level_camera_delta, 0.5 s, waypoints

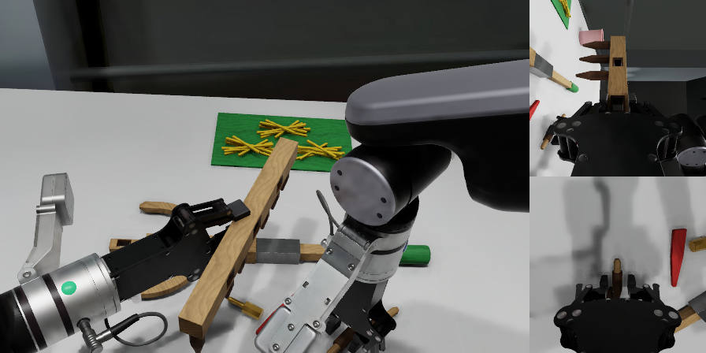R 116 555 320, 0 100 0, -71 0 70, 25. L -8 434 370, 83 0 56, 0 -100 1, 24. Camera 577, 3 71 71, 100 -5 0

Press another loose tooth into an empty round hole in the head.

R500509499500500500501 L500500500500500500476
